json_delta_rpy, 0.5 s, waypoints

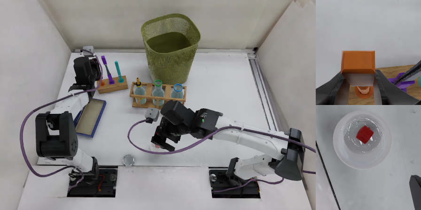R 131 -5 172, 17 59 -79, 96 -28 0, 89. L 472 327 177, 93 12 -36, 13 -99 1, 20. Camera -167 14 940, 50 1 -87, 0 -100 -1

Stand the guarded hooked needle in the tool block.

{"right": {"position": {"x": -0.1, "y": 0.0, "z": 0.0}, "rotation": {"roll": 0.0, "pitch": 0.1, "yaw": -0.1}, "grip": 1.00}, "left": {"position": {"x": -0.2, "y": -0.2, "z": -19.2}, "rotation": {"roll": 0.0, "pitch": 0.2, "yaw": 0.1}, "grip": 0.00}}
